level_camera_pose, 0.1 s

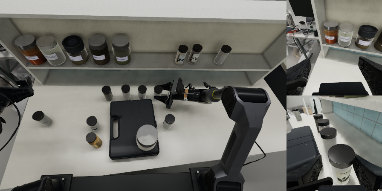R 99 624 396, -90 33 29, 31 2 95, 60. L -410 385 265, -27 41 87, 96 -1 29, 97. Camera 694, 3 86 52, 100 -3 0
R525656349410533529531502595060 L398596316473541587596499529097

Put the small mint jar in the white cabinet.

R524657351411534531533501594060 L398596316473541587596499529096
